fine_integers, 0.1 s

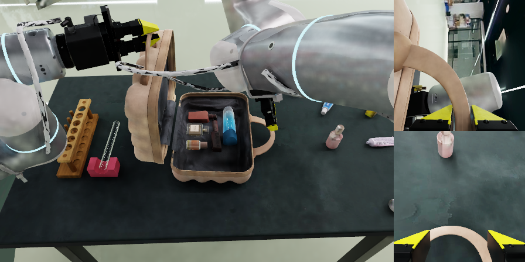R 636 -171 115, -17 -36 -92, -98 13 13, 57. L 649 123 376, 35 -94 -2, -2 -3 100, 14. Camera 99 20 699, 65 2 -76, 0 -100 -3
63555,-17068,11496,18457,-20472,2211,5668,64948,12268,37635,15802,2658,2985,1384

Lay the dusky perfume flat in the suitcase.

63626,-27686,7639,15049,-18195,6005,5728,64930,12248,37623,15793,2652,2986,0
